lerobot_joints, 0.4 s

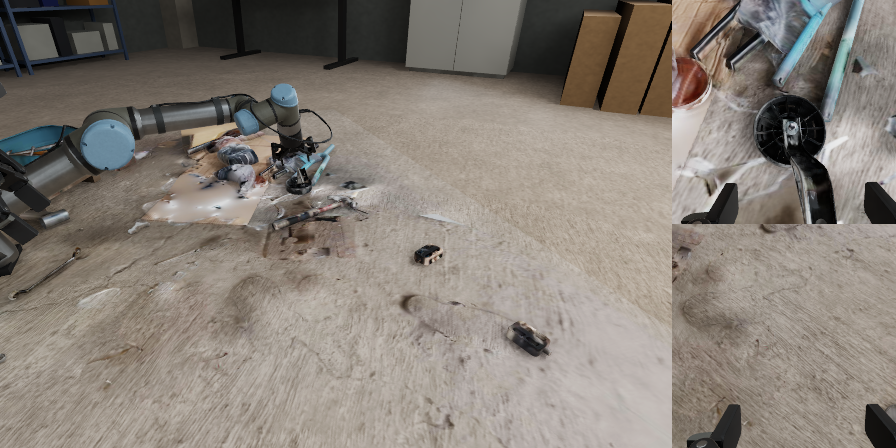R joints -72 -54 -112 -77 82 14, 378 -366 424, 48 0 -88, 3 -100 2, 88. L joints -84 -156 -23 -75 115 -69, 943 390 149, 22 46 -86, 96 -24 12, 87. Camera 561 -932 688, 33 80 -50, 93 -38 0
{"right_j1.pos": -71.9, "right_j2.pos": -54.1, "right_j3.pos": -111.9, "right_j4.pos": -77.3, "right_j5.pos": 82.4, "right_j6.pos": 14.2, "right_grip.pos": 100, "left_j1.pos": -84.1, "left_j2.pos": -156.1, "left_j3.pos": -23.1, "left_j4.pos": -74.7, "left_j5.pos": 114.8, "left_j6.pos": -68.8, "left_grip.pos": 100}

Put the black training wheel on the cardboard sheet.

{"right_j1.pos": -71.9, "right_j2.pos": -54.1, "right_j3.pos": -111.9, "right_j4.pos": -77.3, "right_j5.pos": 82.4, "right_j6.pos": 14.2, "right_grip.pos": 100, "left_j1.pos": -84.1, "left_j2.pos": -156.9, "left_j3.pos": -22.2, "left_j4.pos": -75.4, "left_j5.pos": 115.1, "left_j6.pos": -69.1, "left_grip.pos": 100}
